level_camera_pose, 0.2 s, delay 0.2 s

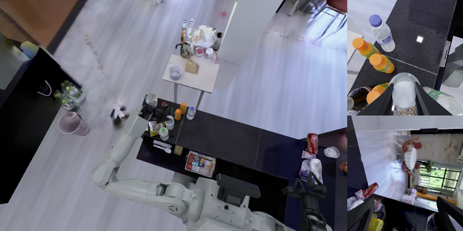R 603 856 -26, 28 35 89, 11 -94 33, 90. L -28 1100 340, 64 77 3, 4 1 -100, 29. Camera 1340, 0 95 31, 100 0 0
R651714244528535589511406533090 L493775335564577503504501400029

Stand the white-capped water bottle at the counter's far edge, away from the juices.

R651714244528535589511406533089 L493768335564577504505501400000
